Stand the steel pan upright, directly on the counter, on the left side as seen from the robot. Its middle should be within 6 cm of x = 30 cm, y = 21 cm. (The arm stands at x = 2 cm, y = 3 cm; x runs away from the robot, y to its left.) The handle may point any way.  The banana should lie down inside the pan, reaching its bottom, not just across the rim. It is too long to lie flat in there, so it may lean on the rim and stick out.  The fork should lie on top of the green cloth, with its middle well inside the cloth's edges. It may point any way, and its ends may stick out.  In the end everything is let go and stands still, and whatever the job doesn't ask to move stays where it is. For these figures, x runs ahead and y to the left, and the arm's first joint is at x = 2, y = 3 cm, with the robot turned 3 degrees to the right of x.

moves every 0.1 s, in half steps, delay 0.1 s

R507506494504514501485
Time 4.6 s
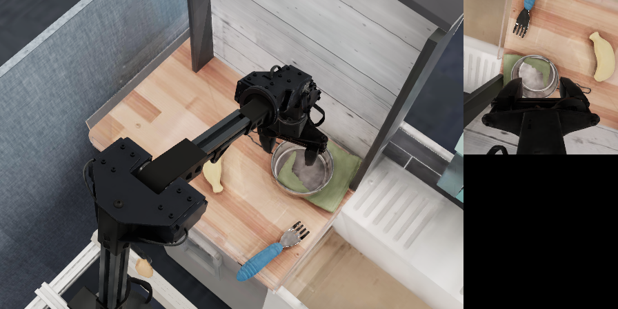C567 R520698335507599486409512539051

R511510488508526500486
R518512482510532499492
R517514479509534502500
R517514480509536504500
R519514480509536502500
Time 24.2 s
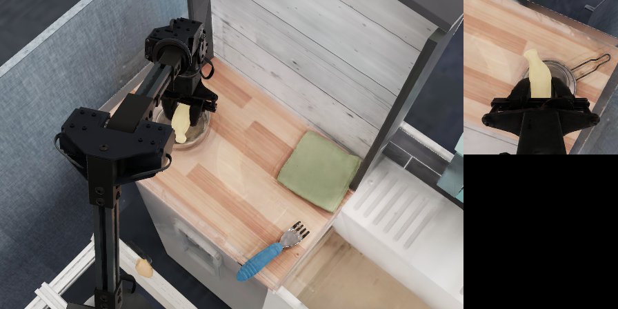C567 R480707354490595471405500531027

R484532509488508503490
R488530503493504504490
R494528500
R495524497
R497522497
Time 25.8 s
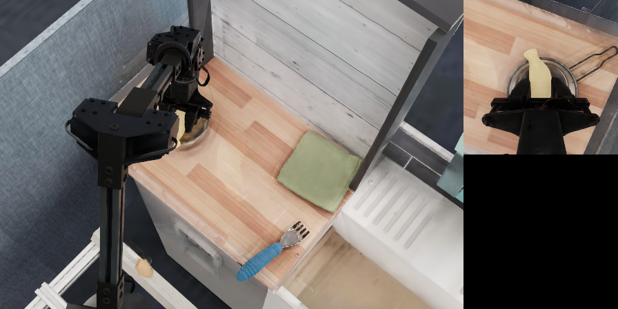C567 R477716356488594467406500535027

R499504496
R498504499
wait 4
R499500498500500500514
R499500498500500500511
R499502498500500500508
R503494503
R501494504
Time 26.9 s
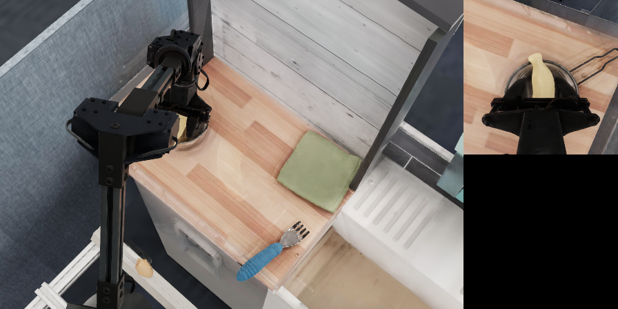C567 R477718355487593466406500535037

R501494504
R505476511
R509458518
R520434511501502498500
R532418501503508497500
R540442474505514496500
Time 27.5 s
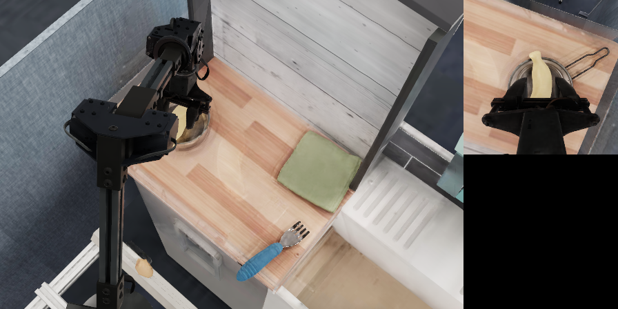C567 R477710356487593465406499535037

R546478449507518494500
R549496432503520495500
R536498450501516498500
R536494452503516495500
R540496443505516494500
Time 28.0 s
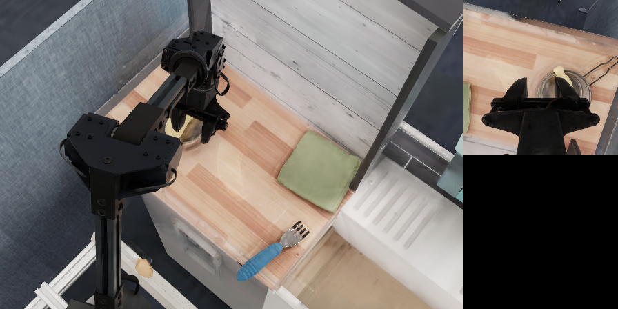C567 R484706347485594469410500544037

R547496430505520494500
R536496452503516497500
R537496450503516497500
R539500441505516494500
R544498429503518495500
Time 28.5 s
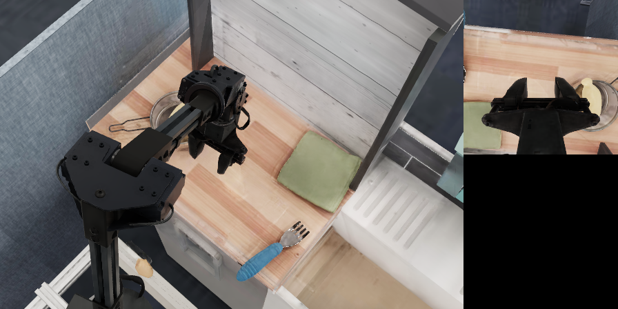C567 R490706335484595474417501556037

R536496450503514497500
R534498451503514497500
R539500439503516497500
R543500427503520497500
R535498448503516497500
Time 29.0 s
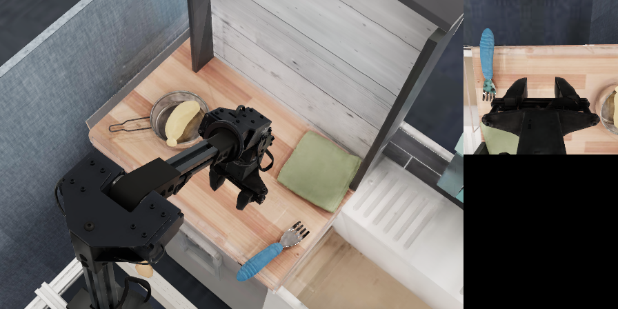C567 R499706321483596479425501566037

R533498449503514497500
R534500444503514497500
R533500442501516498500
R529498450501514498500
R521498463501510498500
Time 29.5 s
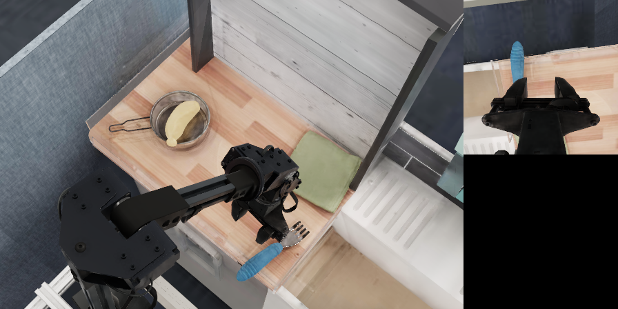C567 R505706310482597483432500573037

R516504470501508498500
R513510473501506498500
R510510476
R508510477498504501500
R509508481500504500500
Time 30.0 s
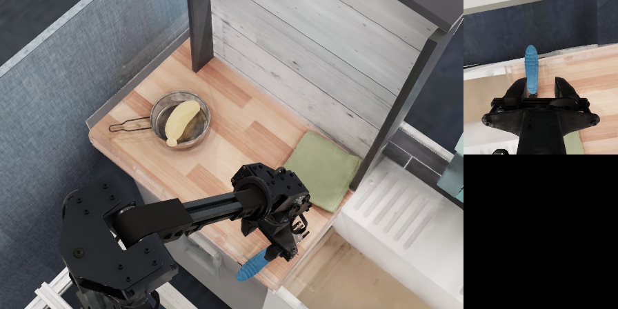C567 R508708304483598486437500577037

R509508481
R507508479500504500500
R503508482
R502506487
R502504491
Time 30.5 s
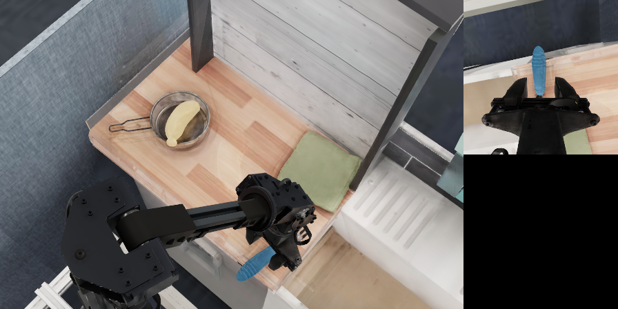C567 R510709301484598487438500579037

R502502493
R500502494
R500502494
R503502495
hold
hold
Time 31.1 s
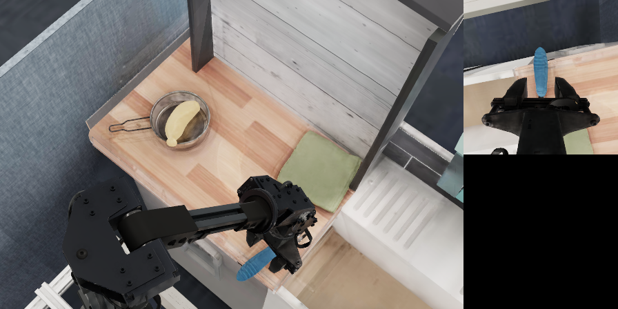C567 R510709301483598487439500579037

hold
hold
R498516499
R494534495500502500500
R490538493
R490536495
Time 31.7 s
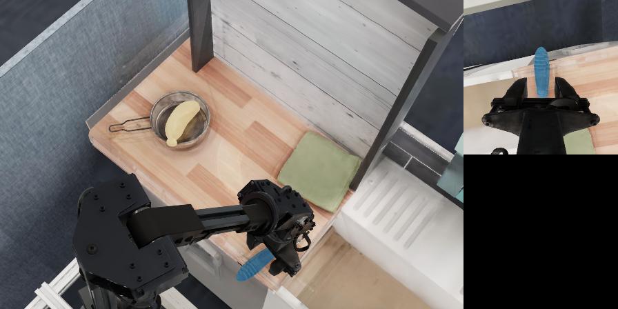C567 R510713300484598488439500579037

R495520497498502501463
R498508499498502501463
R498502501498500501478
R500500500500500500479
R498500501500500500479
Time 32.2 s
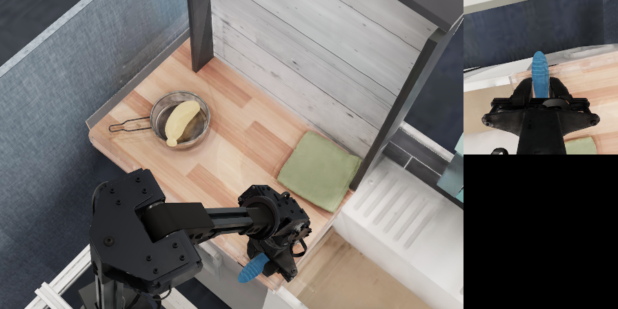C567 R509716300484598487439500579022

R498500501500502500479
R501484504
R502468508
R506454513
R512446519
R511462518
R507480510
R500492506
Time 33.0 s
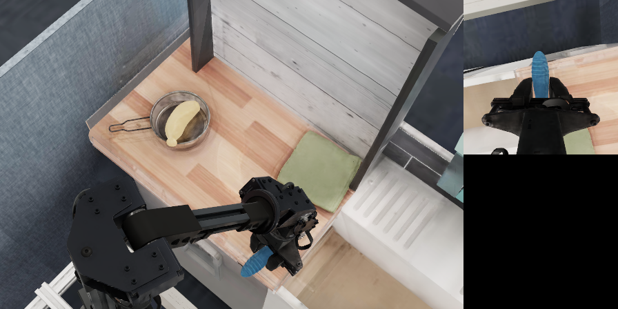C567 R510710300483597486439500579022

R500492506
R500492506
R500492506
R501494504
R501496504
